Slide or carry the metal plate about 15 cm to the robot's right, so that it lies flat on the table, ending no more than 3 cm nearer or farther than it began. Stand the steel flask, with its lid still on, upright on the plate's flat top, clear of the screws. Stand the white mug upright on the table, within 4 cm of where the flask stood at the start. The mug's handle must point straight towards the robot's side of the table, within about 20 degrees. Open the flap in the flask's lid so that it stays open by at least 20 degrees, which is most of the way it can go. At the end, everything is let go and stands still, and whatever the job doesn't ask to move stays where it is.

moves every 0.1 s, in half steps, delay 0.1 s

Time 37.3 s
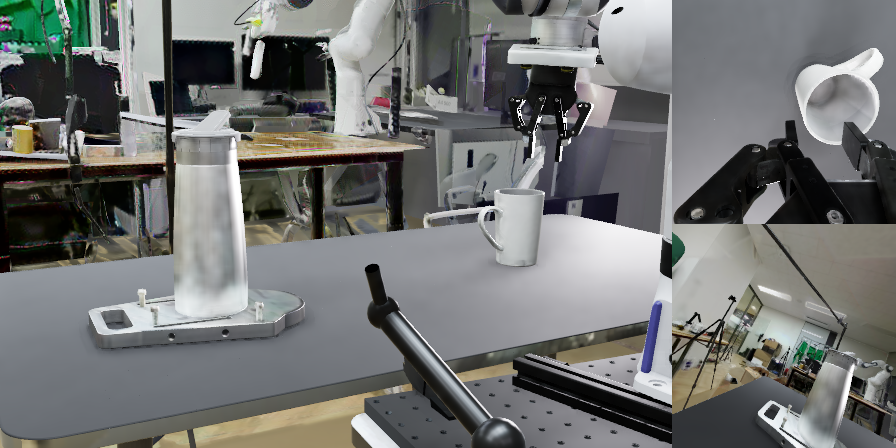C511 R583543593495600502409494541042e587427483

R504496495
hold
hold
hold
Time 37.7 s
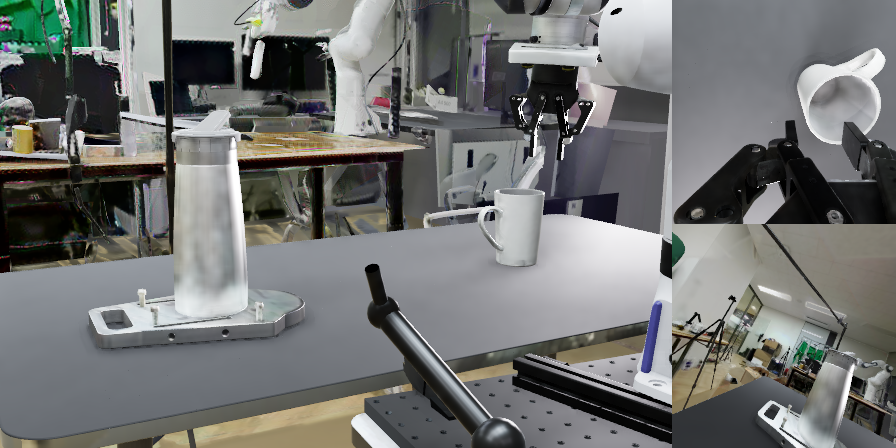C511 R583542592495600503409495541042e587426482

R498502503
R499502504
R499502504
R500502503
R500502503
R500502503
R500502503
R500502503
R500502503
R500502503
R500502503
R500502503
R500502503
hold
R499500504
R499500504
R499498504
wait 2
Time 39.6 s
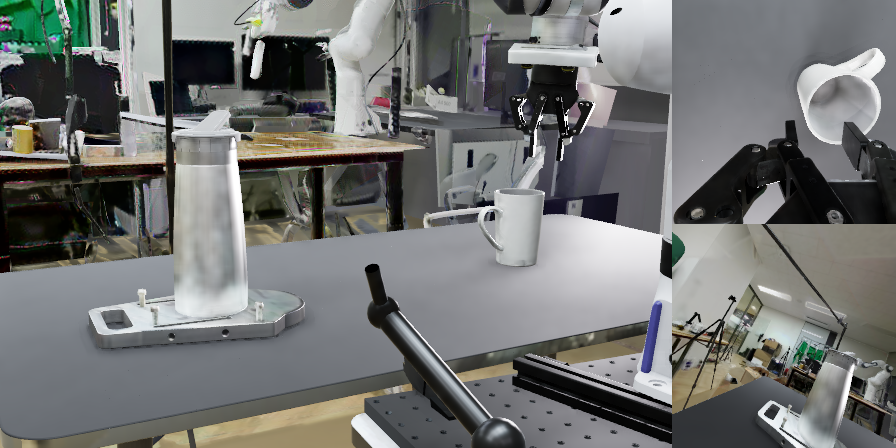C511 R583542592495600503409494541042e587426482

hold
R500526500499500502494
R500552500499500502494
R500574500500500500495
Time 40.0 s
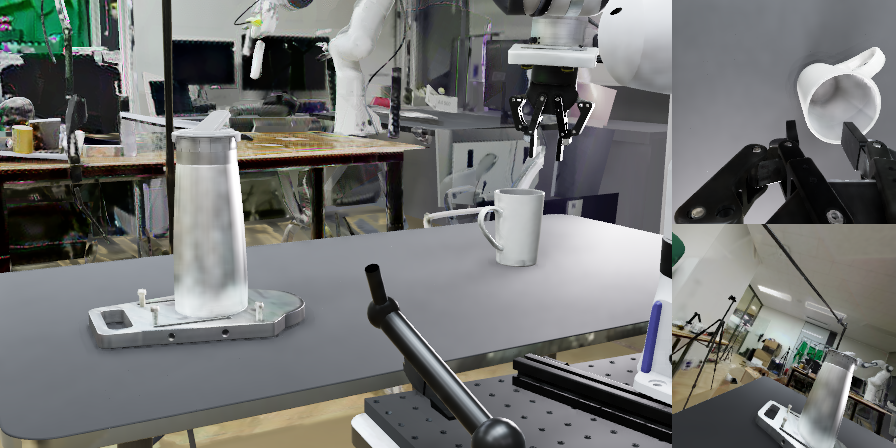C511 R583544593495600502409495541036e587427484

R500588500
R497588498
R495582496
R492566494
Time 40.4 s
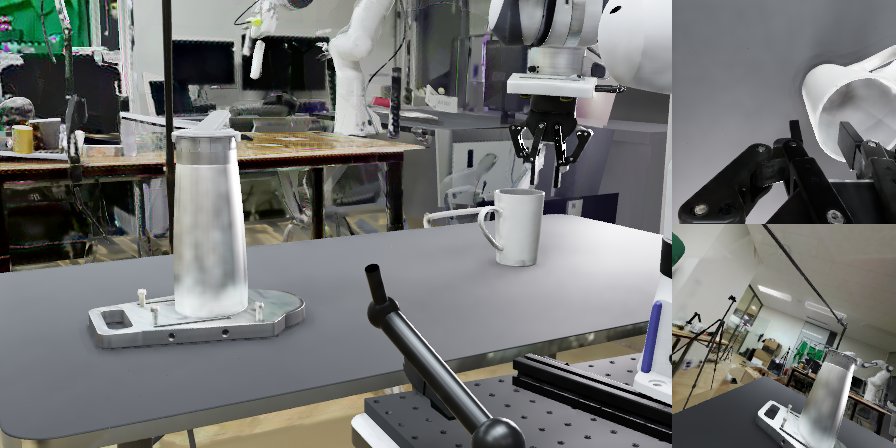C511 R584555593496600502409495542036e587430489

R492550494
R492528494
R493512493
R493500493500498503464
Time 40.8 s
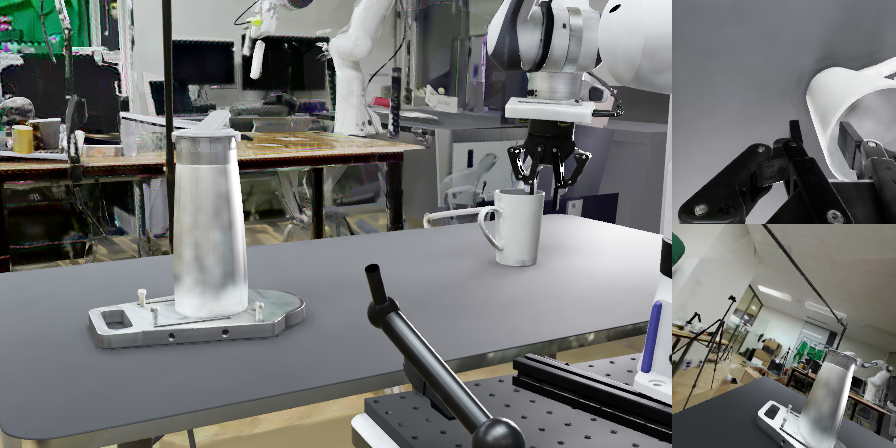C511 R584563594496600502409496542036e587434493

R493496493500498503464
R493496493500498503467
R493496493500498503477
R493496493500498503487
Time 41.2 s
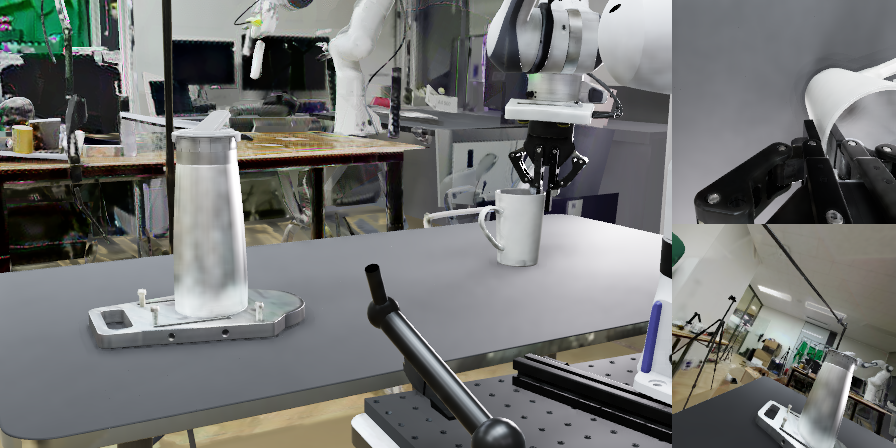C511 R583564594496600502409495541008e587434493

R497498490500498503492
R499498492500500503493
R499498492499500502493
R499498492
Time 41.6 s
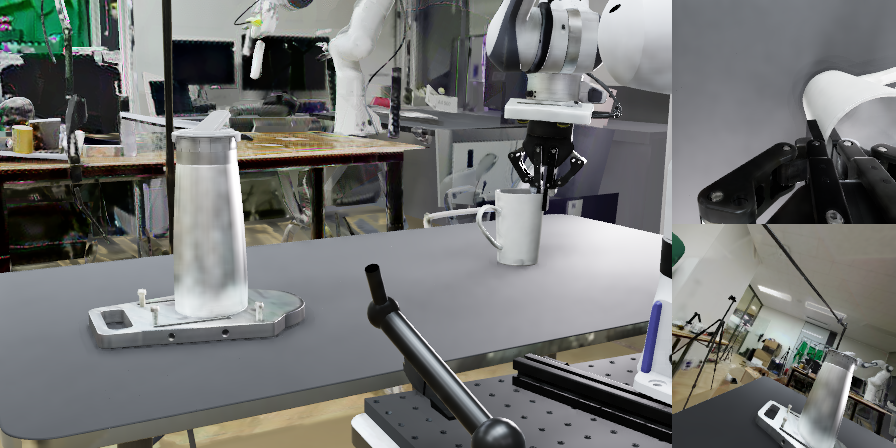C511 R583564594495600502409495541008e587434493

R499498494
R499496494
R501496496
R500486497
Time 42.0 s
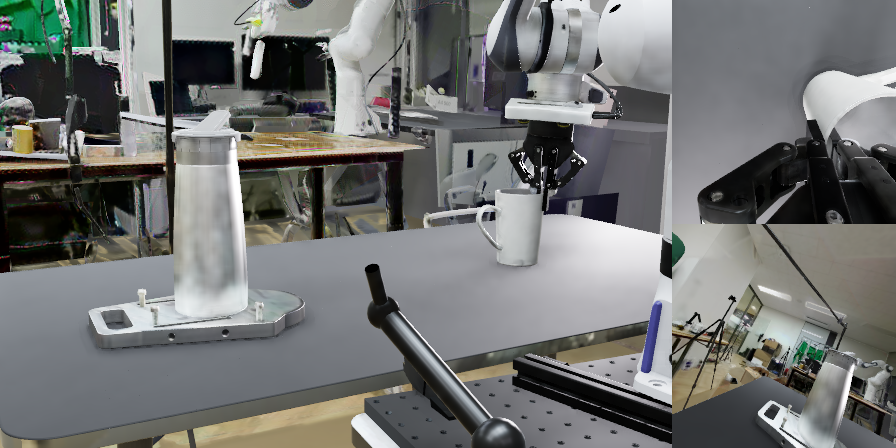C511 R583564593495600502409494541008e587433493

R500476497
R500454500
R499434502
R500436503
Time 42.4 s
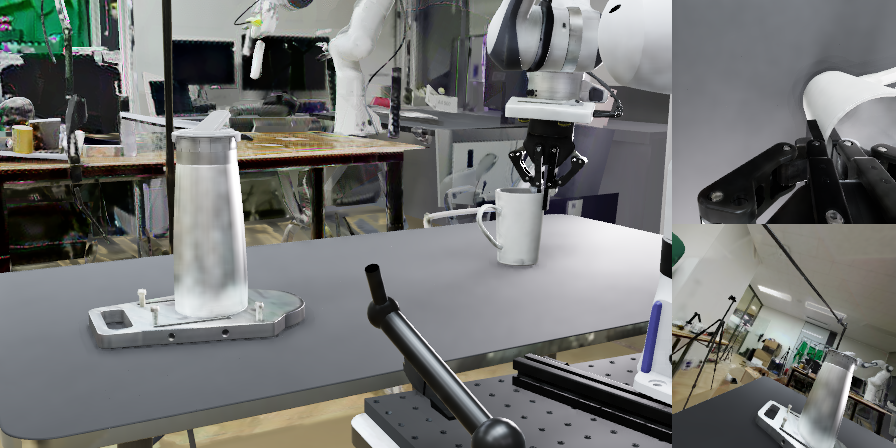C511 R583562592495600502409494541008e587432491

R500448503
R502466504
R502480504
R502488504
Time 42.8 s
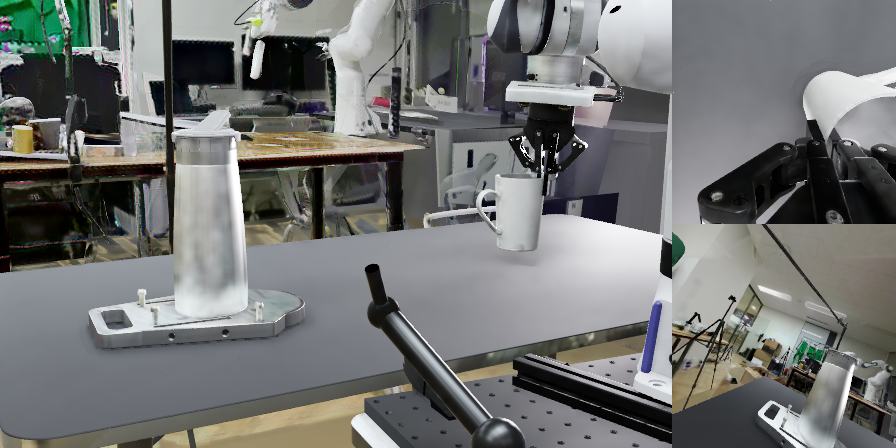C511 R582557592494600502409494541008e587430489

R504488505
R503486507
R503486507
R503490507
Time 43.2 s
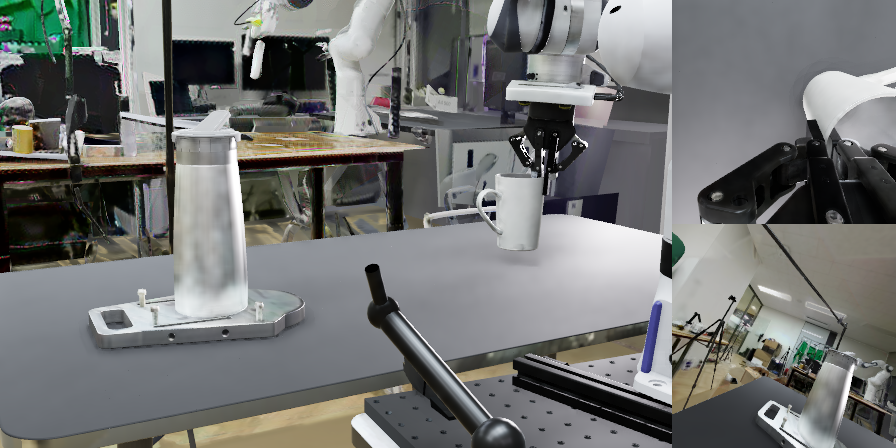C511 R582556592494600502409494541008e587430489

R503494507
R501500506
R502502504
R500504503
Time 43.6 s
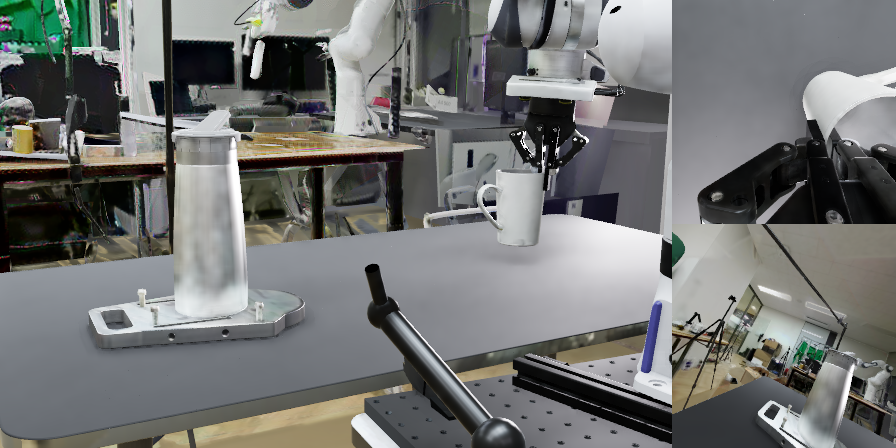C511 R583555592494600502409494541008e587430488

R500504503
R500504503
R500504503
R500504503
R500504503
R500504503
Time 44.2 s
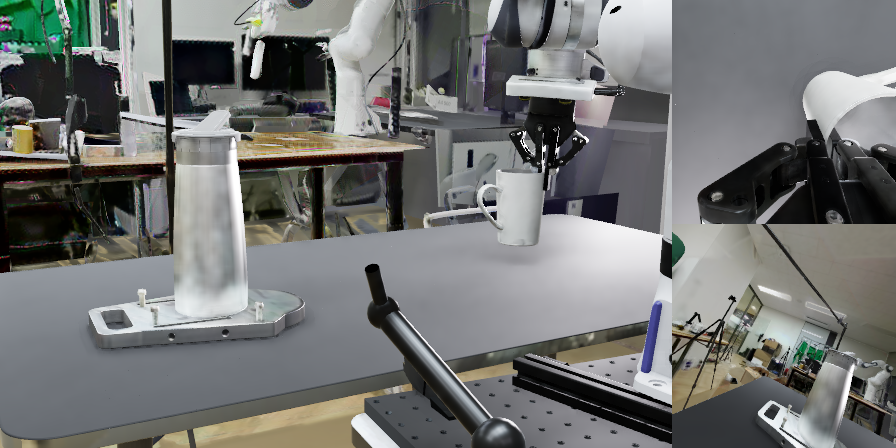C511 R583555592495600502409494541008e587430488

R500504503
hold
hold
hold
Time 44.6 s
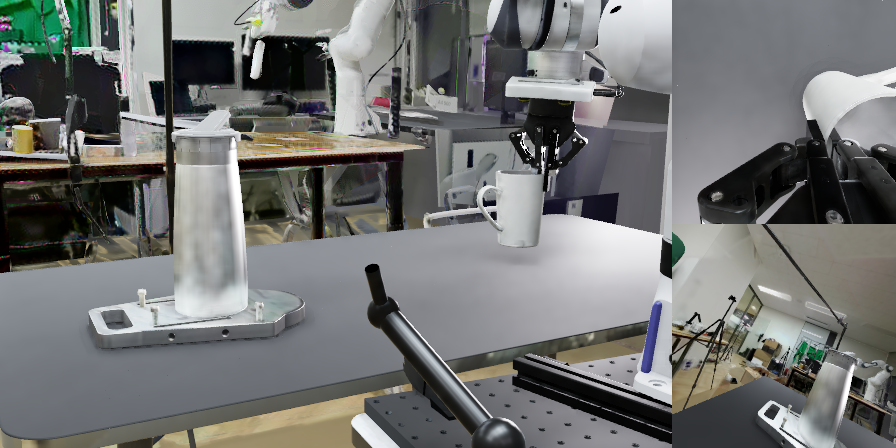C511 R583555593495600501409495541008e587430489

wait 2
R480500493502486501493
R459500488500474500493
R437500481502460501493
R419498476502450501493
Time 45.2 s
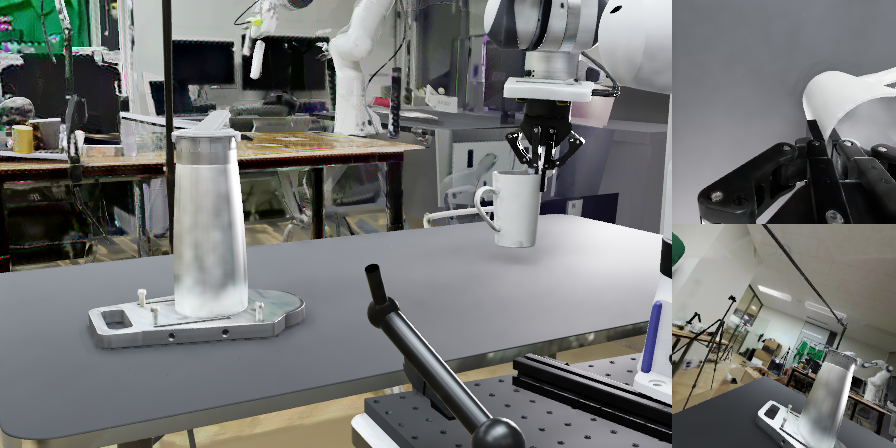C511 R579555593495600501406495533008e586430489

R412498471500444503493
R413498467499442502493
R415498463499442502493
R417496465500442500493
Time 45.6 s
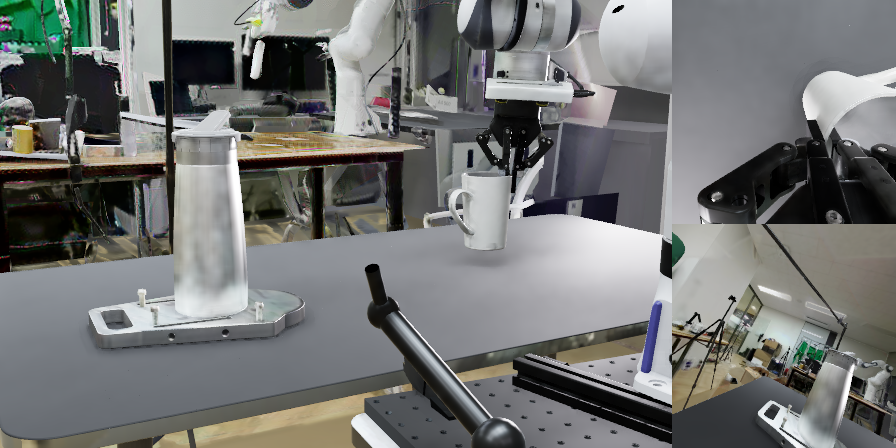C511 R566556591495600500401495510008e583430489

R415496463502442501493
R415494463500442503493
R414494462499442502493
R414494462499442502493
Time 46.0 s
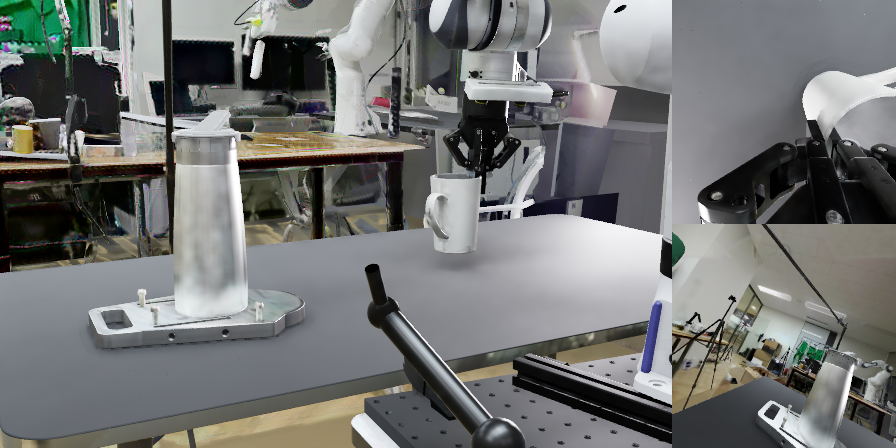C511 R551556587495600499402495479008e580430488

R413494464499442502493
R410494467499442502493
R438494477499458502493
R435496480499458502493
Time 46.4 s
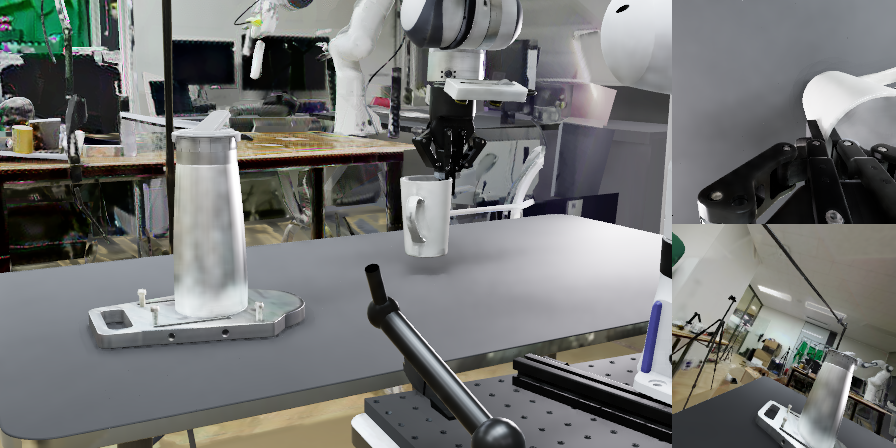C511 R539555583496600497410495457008e578430488

R431498482500454503493
R445498487500462503493
R433500483499460502493
R425500480499456502493
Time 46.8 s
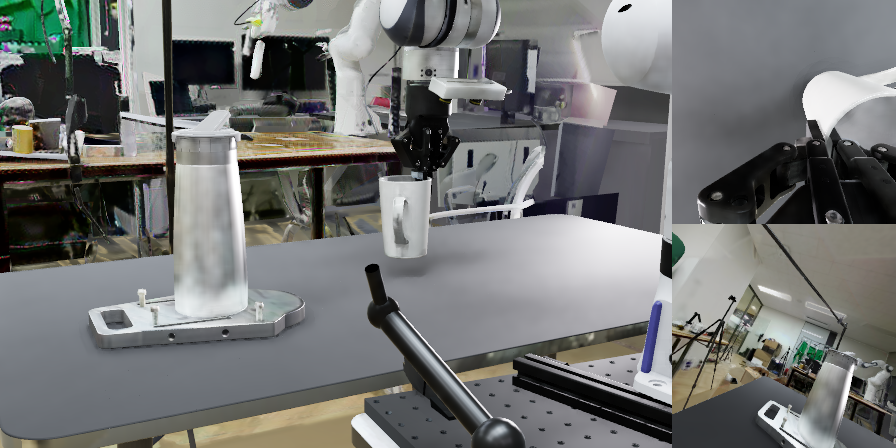C511 R530555580496600497420495441008e575431488

R437500484499462502493
R429500483499460502493
R422498481499456502493
R436498486498462503493
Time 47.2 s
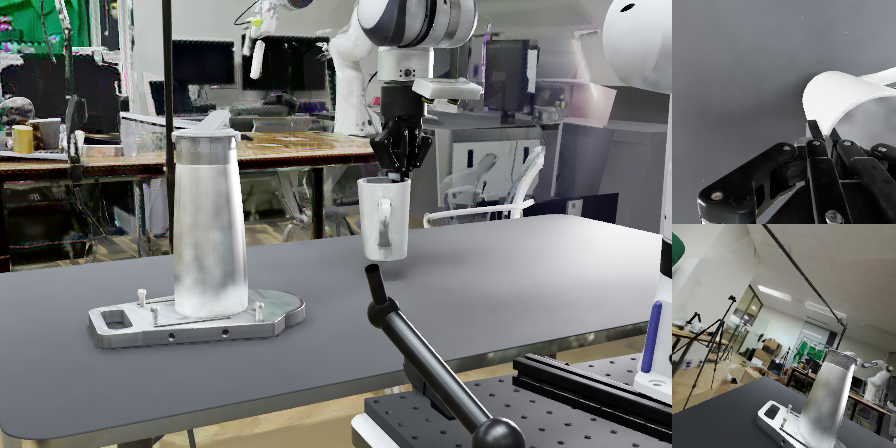C511 R519555577498600497434496425008e572432489

R429498483498460503493
R422500481498456503493
R436500483498462503493
R427504482498458503493
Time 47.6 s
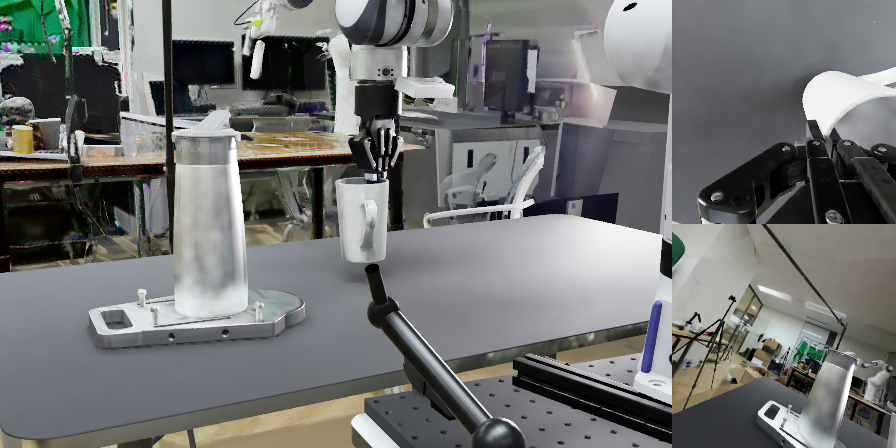C511 R509555574498600496447496416008e570434490

R422508481499452502493
R433524483499460502493
R445542484498472503493
R467544491498484503493
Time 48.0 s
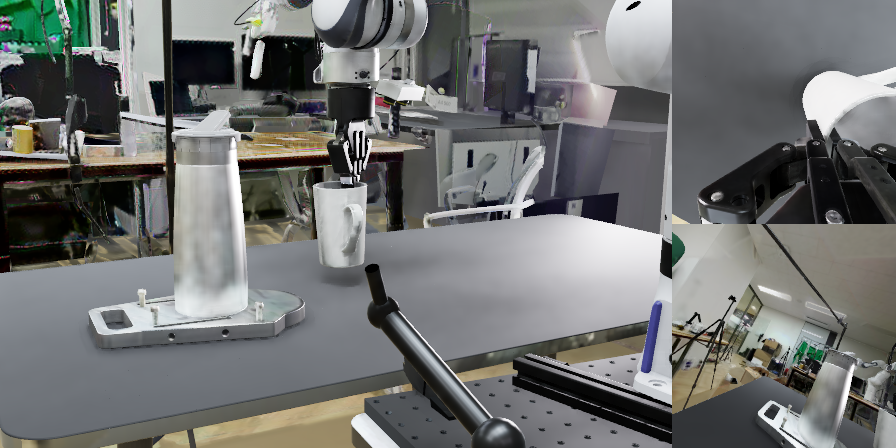C511 R500556571500600496463496407008e567436491

R481538499498490503493
R488528506499492504493
R489520509501494506493
R488512506503494507493
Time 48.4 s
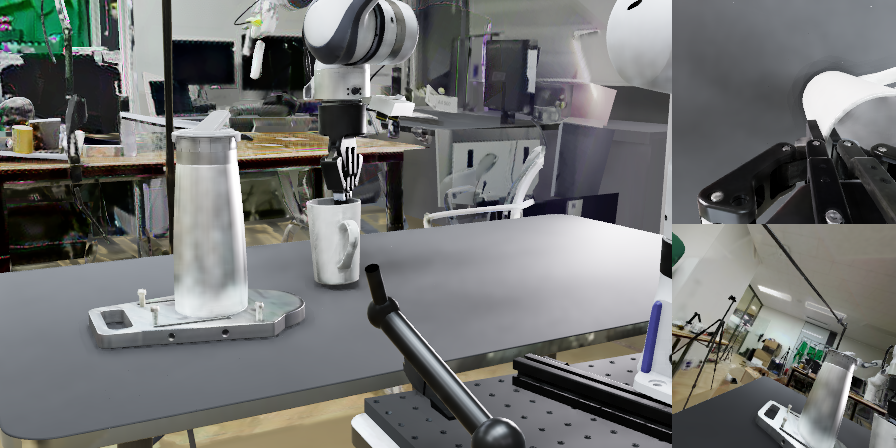C511 R498562570501600494466494406008e565439494

R488508506503494507493
R489506505503494507493
R489502505503494507493
R489502505503494507531
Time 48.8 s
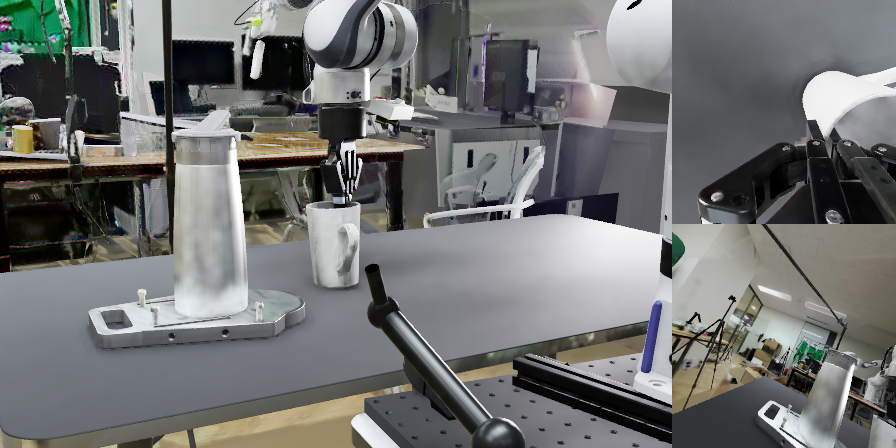C511 R498563570501600493466494406008e565440495

R489502505503494507531
R489502505503494507530
R493506500501496506520
R496508495500498503510
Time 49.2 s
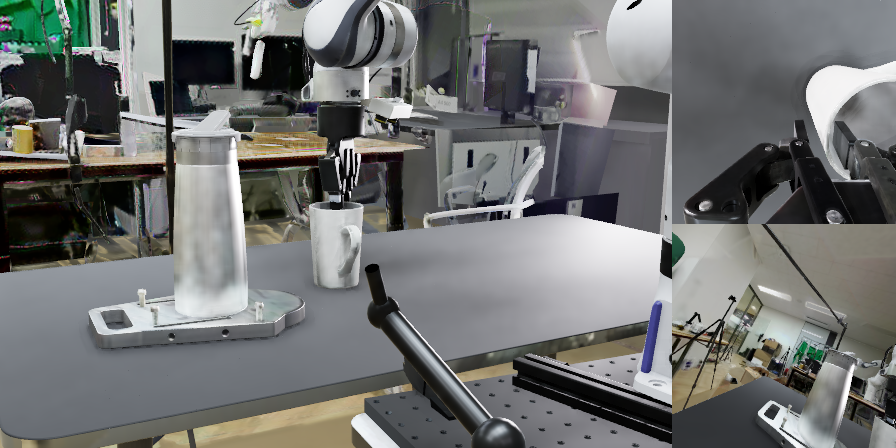C511 R496563572499600495469495405037e565440495

R499510492
R501510491
R501508491
R502504494
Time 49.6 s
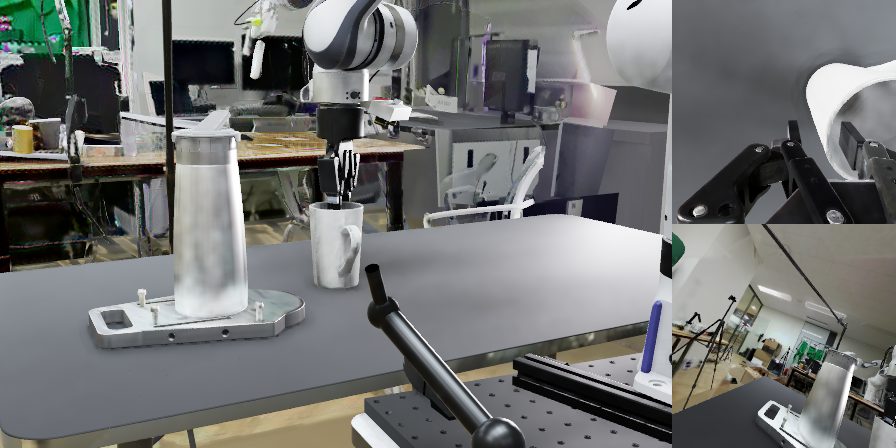C511 R496564571499600495469495405038e565440495

hold
hold
hold
hold
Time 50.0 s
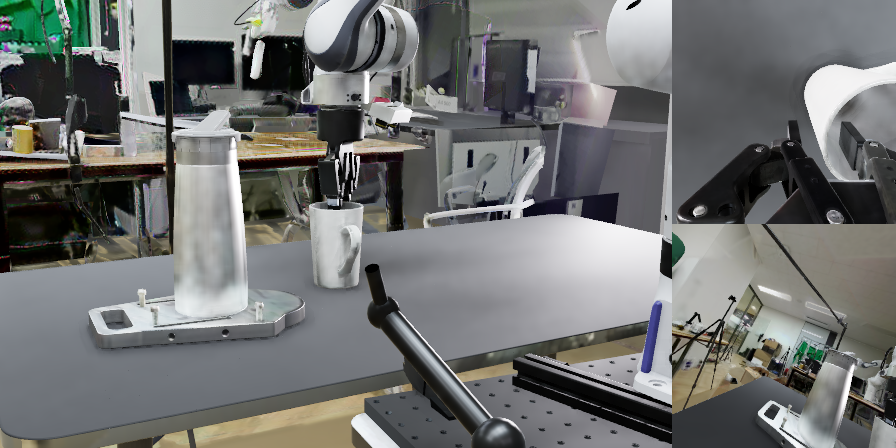C511 R496564571499600495469495405038e565440495

R500470500
R500442503
R502408501
R504382498
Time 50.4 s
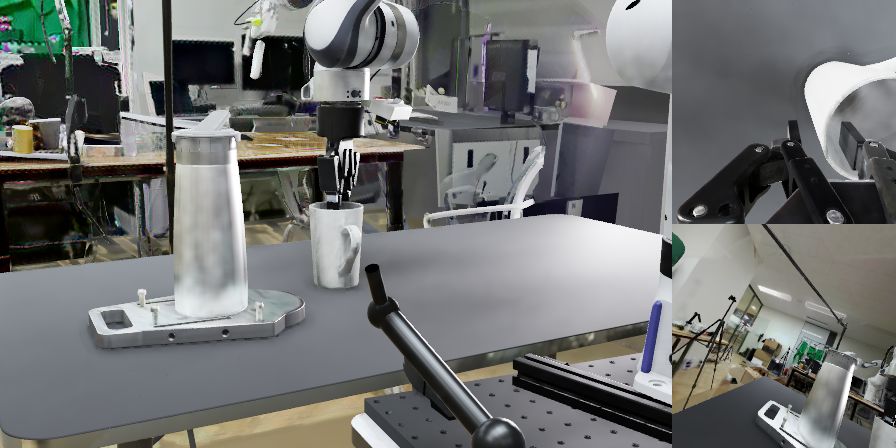C511 R496561571497600496469495405038e566439494

R507370493
R507372490
R508408489495498496500
R508446489495498496500
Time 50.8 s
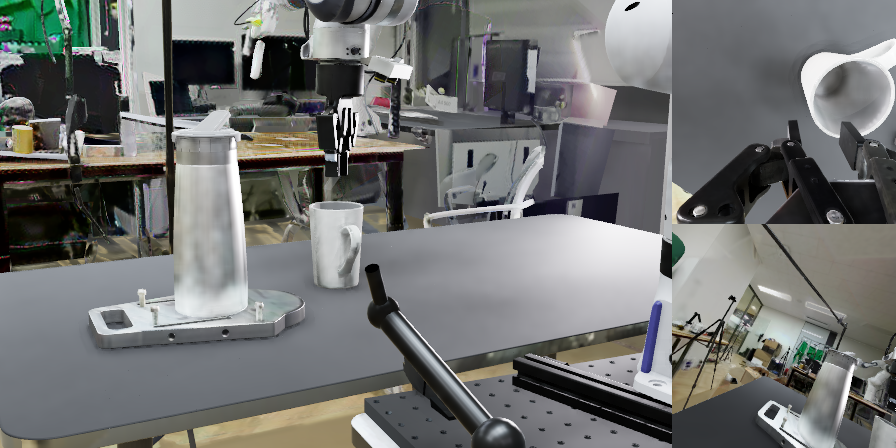C511 R495543572497600497469496405038e568434488

R509478491495500496500
R507494493495500496500
R507496493494500498500
R507496493494500498500
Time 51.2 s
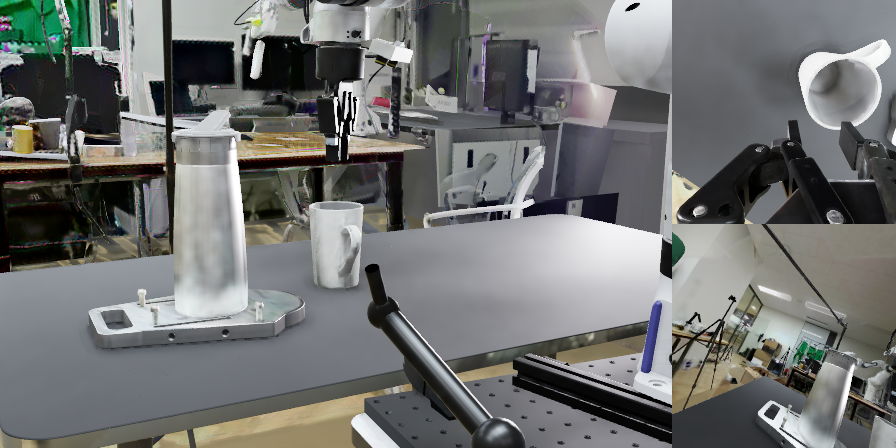C511 R496540571497600497469496405038e568432486

R505496496
R501494498
R499494502
R496496502
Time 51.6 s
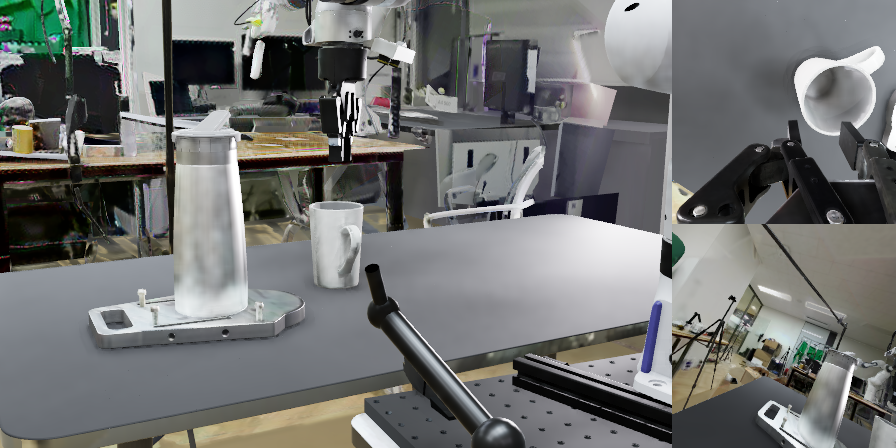C511 R497540570498600495469494405038e568432487

R496498502
hold
hold
hold
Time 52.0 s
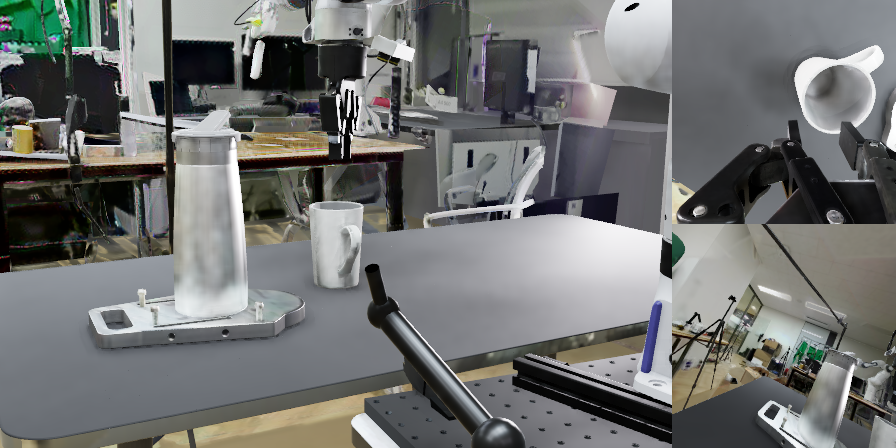C511 R497540571498600495469494405038e568432487

hold
hold
hold
hold
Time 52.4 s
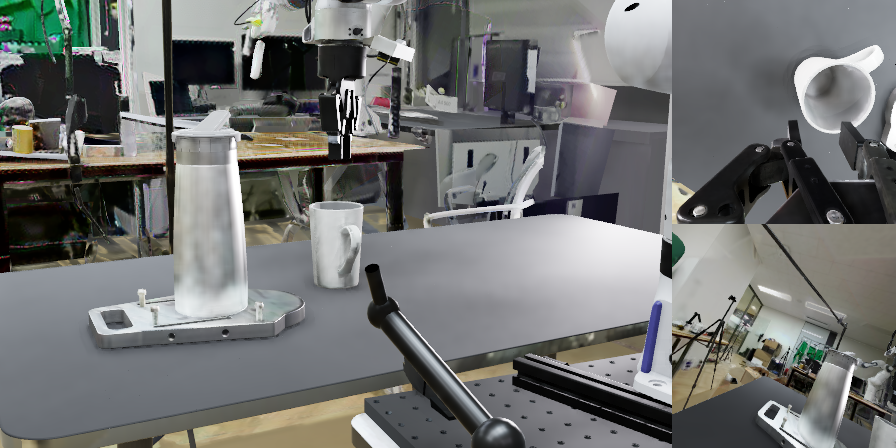C511 R496540571498600495469494405038e568432487

hold
hold
hold
hold
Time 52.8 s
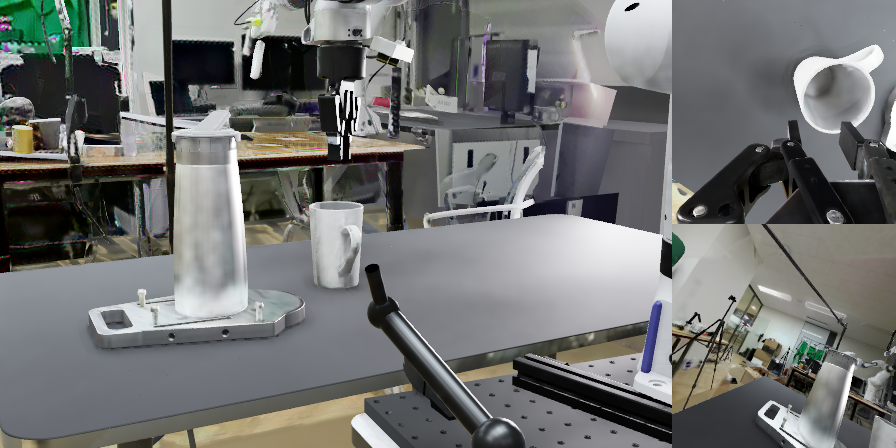C511 R496540570498600494469494405038e568432487

hold
hold
hold
hold
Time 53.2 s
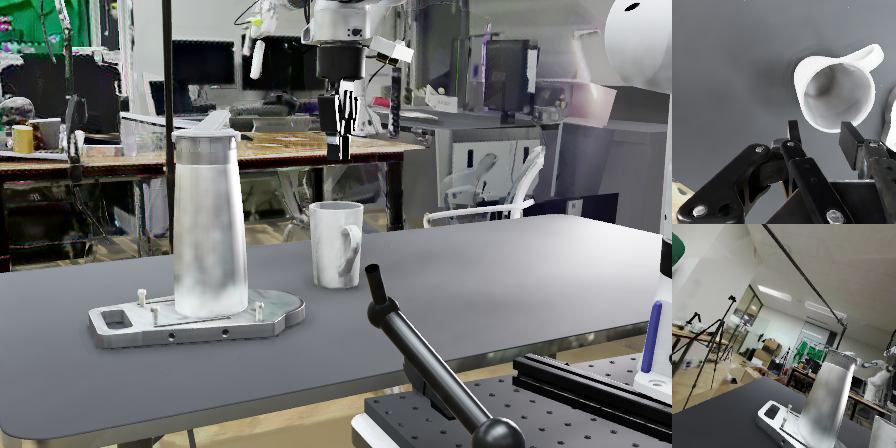C511 R496540571498600494469494405038e568432487

done
